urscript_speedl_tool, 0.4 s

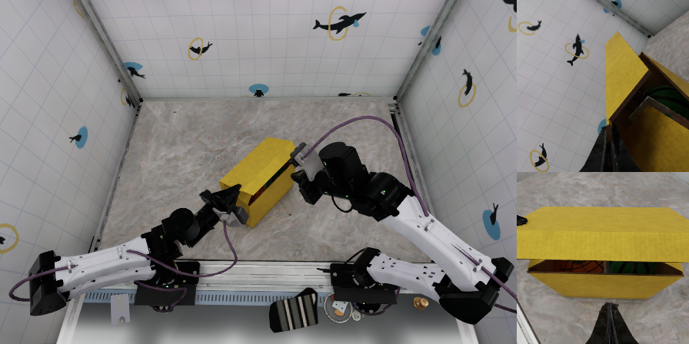R 76 656 362, -59 63 50, 65 1 76, 0. L -79 694 350, 67 1 74, 40 84 -37, 2. Camera 946, -3 87 50, 100 3 0

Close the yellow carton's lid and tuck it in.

speedl(in_tool([0.000, 0.000, 0.000, 0.00, 0.00, 0.00]), a=5) # right
rq_move(255) # right
speedl(in_tool([0.002, 0.024, 0.000, 0.00, 0.01, 0.25]), a=5) # left
rq_move(255) # left
